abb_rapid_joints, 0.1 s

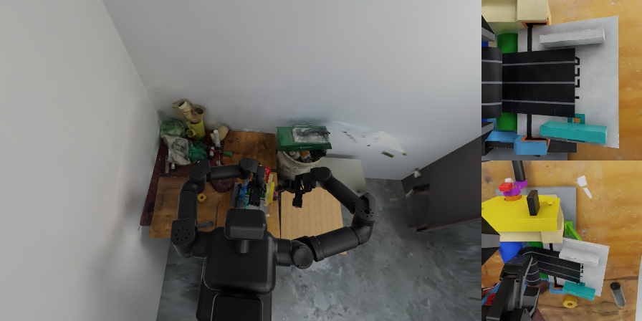R joints 71 -112 -56 -103 24 -48 19, 370 -190 239, 4 62 -79, 7 78 62, 0. L joints -79 12 -94 -83 -13 -23 -83, 371 -66 178, -6 0 -100, 10 100 0, 78. Camera -85 14 1424, 47 2 -88, 9 -100 2
T_ROB_R: MoveAbsJ [71.2,-111.8,-55.5,-103.3,23.6,-47.6,19.0], vmax, fine, tool0;
T_ROB_R: g_MoveTo 0.0;
T_ROB_L: MoveAbsJ [-79.4,11.9,-94.2,-82.9,-13.2,-23.3,-82.6], vmax, fine, tool0;
T_ROB_L: g_MoveTo 77.6;

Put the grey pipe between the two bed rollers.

T_ROB_L: MoveAbsJ [-81.3,12.9,-92.6,-84.8,-10.6,-22.6,-85.0], vmax, fine, tool0;
T_ROB_L: g_MoveTo 77.3;
